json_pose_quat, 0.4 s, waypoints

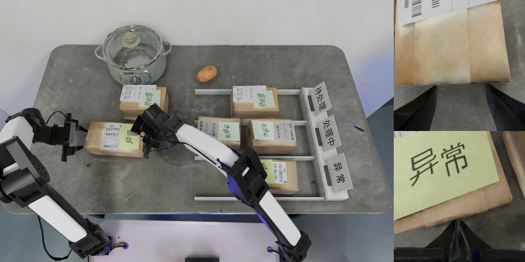R 356 186 51, 16 50 -85, 95 -31 0, 0. L 355 415 45, 27 -53 -81, -94 3 -33, 50. Camera -15 0 902, 44 1 -90, 3 -100 0
{"right": {"position": [0.356, 0.186, 0.051], "rotation": [0.162, -0.778, -0.567, -0.218], "gripper": 0.000}, "left": {"position": [0.355, 0.415, 0.045], "rotation": [0.078, 0.629, -0.713, 0.300], "gripper": 0.050}}

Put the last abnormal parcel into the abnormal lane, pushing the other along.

{"right": {"position": [0.345, 0.209, 0.089], "rotation": [0.200, -0.754, -0.577, -0.243]}, "left": {"position": [0.357, 0.391, 0.078], "rotation": [0.108, 0.620, -0.700, 0.337]}}
